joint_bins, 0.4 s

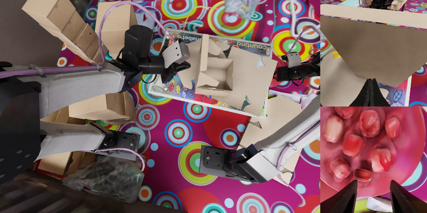R joints -36 155 107 -28 -11 -46, 442 -504 70, 29 3 -96, 20 -98 3, 43. L joints -23 89 35 21 43 24, 298 -19 329, 29 -87 -40, -95 -32 2, 0. Camera 62 2 756, 19 10 -98, 16 -98 -8

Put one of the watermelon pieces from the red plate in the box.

128 128 128 127 129 128 124 128 128 128 128 128 128 0
